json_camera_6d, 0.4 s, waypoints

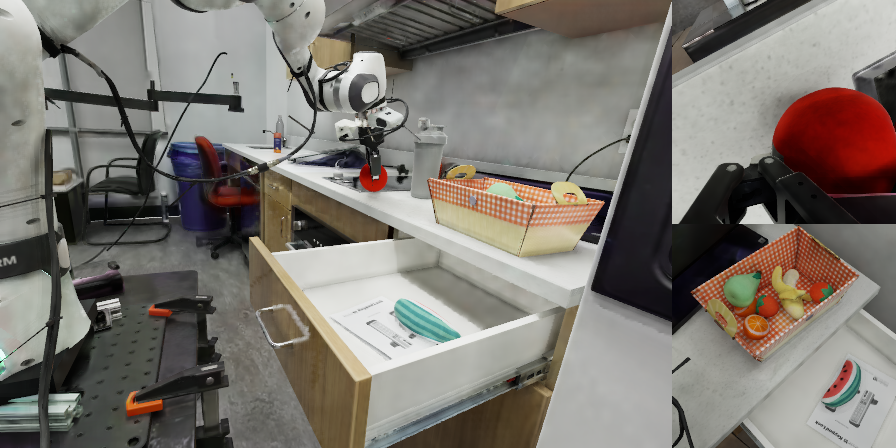R 116 -139 1008, 10 84 53, -5 -53 85, 69. Camera 396, 6 -96 -28
{"arm": {"position": [0.116, -0.139, 1.008], "rotation": [-0.993, 0.114, 0.016, -0.047, -0.527, 0.849], "gripper": 0.069}}

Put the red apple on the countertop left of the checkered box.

{"arm": {"position": [0.125, -0.129, 1.025], "rotation": [-0.988, 0.148, 0.043, -0.041, -0.527, 0.849], "gripper": 0.088}}
